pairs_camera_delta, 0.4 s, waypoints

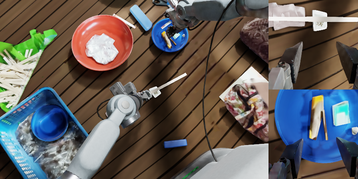R 182 -256 1208, -6 14 99, 83 -54 13, 47. L 50 33 1112, 31 -11 94, 76 -57 -32, 45. Camera 1224, 0 -24 -97

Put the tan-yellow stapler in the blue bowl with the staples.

R: position x=+1 y=-2 z=-6 rotation rx=+0.2 ry=+0.0 rz=+0.1 | L: position x=+1 y=+2 z=+1 rotation rx=+0.0 ry=+0.1 rz=+0.0 grip=+1
